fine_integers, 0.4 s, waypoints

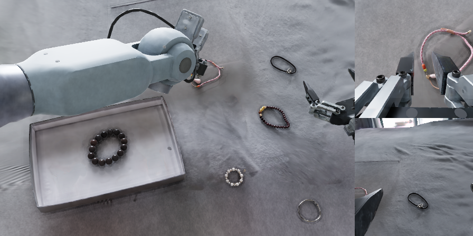R 542 -334 143, 93 26 -27, 27 -96 1, 101. L 633 -66 33, 45 -22 -87, -45 -89 -1, 21. Camera 152 -1 862, 38 -3 -92, -2 -100 2
54232,-33359,14331,-23568,-3329,-17980,10140,63284,-6586,3270,28505,-6781,7626,2099

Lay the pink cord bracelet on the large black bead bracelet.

54232,-33359,14331,-23568,-3329,-17980,10140,63756,-6761,2341,28508,-6719,7603,2006
